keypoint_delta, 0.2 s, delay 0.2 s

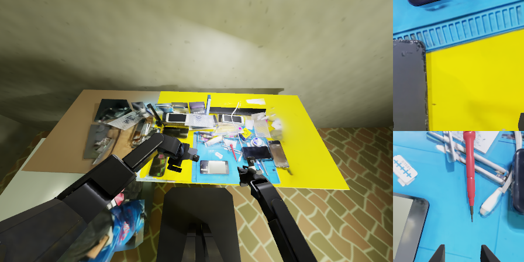R 234 610 133, -12 74 67, 98 1 18, 27. L -70 608 172, 17 98 -5, -27 0 -96, 96. Base. Camera 677, 0 87 50, 100 -1 0

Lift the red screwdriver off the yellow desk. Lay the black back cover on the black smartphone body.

R500500500496500499504500501 L500500500499500496501500504 B520502500
